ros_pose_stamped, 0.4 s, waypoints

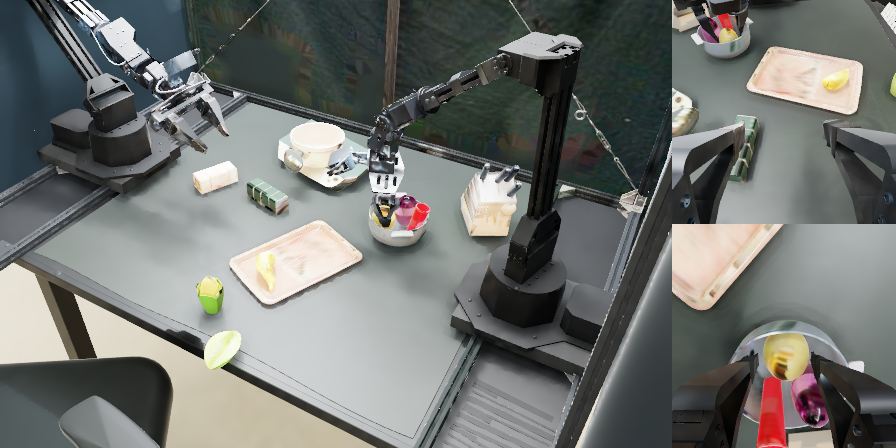R 87 -162 49, 0 0 -100, 92 40 0, 48. L -15 169 174, -5 -85 -53, -100 8 -3, 55. Camera -810 -574 803, 68 40 -62, 51 -86 0
right_pose: {position: {x: 0.0873, y: -0.1619, z: 0.0488}, orientation: {x: -0.547, y: -0.837, z: 0.000, w: 0.002}}
right_gripper: {position: 0.0483}
left_pose: {position: {x: -0.0148, y: 0.1691, z: 0.1742}, orientation: {x: 0.586, y: -0.648, z: 0.339, w: 0.349}}
left_gripper: {position: 0.0548}

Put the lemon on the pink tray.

right_pose: {position: {x: 0.0881, y: -0.1617, z: 0.0459}, orientation: {x: -0.548, y: -0.836, z: 0.000, w: 0.002}}
right_gripper: {position: 0.0377}
left_pose: {position: {x: -0.0148, y: 0.1690, z: 0.1744}, orientation: {x: 0.585, y: -0.648, z: 0.340, w: 0.349}}
